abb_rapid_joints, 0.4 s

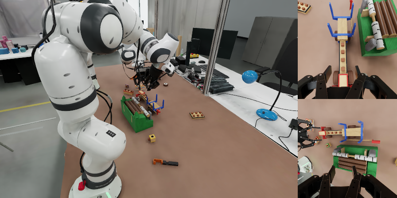R joints 41 -6 -4 -128 31 121 12, 350 -138 278, -25 38 -89, 10 -91 -41, 50. L joints -11 13 -34 -134 -37 159 75, 404 102 132, -1 -47 -88, -99 -10 6, 64. Camera 53 -936 716, 30 79 -53, 93 -36 0
T_ROB_R: MoveAbsJ [40.7,-6.0,-3.8,-127.6,30.9,121.0,12.5], vmax, fine, tool0;
T_ROB_R: g_MoveTo 49.9;
T_ROB_L: MoveAbsJ [-10.6,13.3,-33.8,-133.8,-37.4,159.1,75.3], vmax, fine, tool0;
T_ROB_L: g_MoveTo 64.0;

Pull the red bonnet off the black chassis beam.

T_ROB_R: MoveAbsJ [42.2,-1.8,-3.6,-125.2,34.6,125.2,-2.0], vmax, fine, tool0;
T_ROB_R: g_MoveTo 49.7;
T_ROB_L: MoveAbsJ [2.0,9.2,-43.9,-141.3,-74.5,162.6,112.6], vmax, fine, tool0;
T_ROB_L: g_MoveTo 63.6;
